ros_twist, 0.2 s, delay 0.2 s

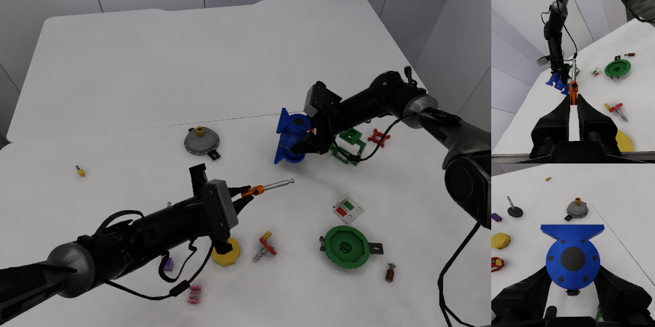R 512 -129 104, 20 66 -72, 94 -34 -5, 60. L 325 14 187, 51 -78 -34, -76 -23 -61, 9. Camera 14 44 688, 60 -6 -80, -10 -99 0

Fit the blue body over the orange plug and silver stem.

right_twist: {linear: {x: -0.122, y: -0.058, z: 0.048}, angular: {x: 0.04, y: 0.11, z: -0.07}}
right_gripper: {position: 0.019}
left_twist: {linear: {x: 0.004, y: -0.005, z: -0.005}, angular: {x: 0.21, y: -0.33, z: -0.21}}
left_gripper: {position: 0.000}
